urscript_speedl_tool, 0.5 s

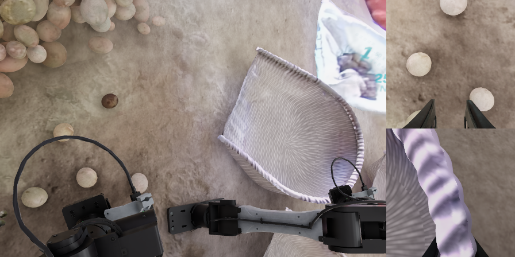R 1031 589 -57, 64 72 26, 37 -1 -93, 21. L 187 567 -67, 39 91 17, 38 0 -92, 25. Camera 721, 57 80 17, 82 -58 0

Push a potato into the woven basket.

speedl(in_tool([0.041, -0.134, 0.024, 0.27, 0.03, -0.29]), a=5) # right
rq_move(255) # right
speedl(in_tool([0.000, 0.000, 0.000, 0.00, 0.00, 0.00]), a=5) # left
rq_move(192) # left
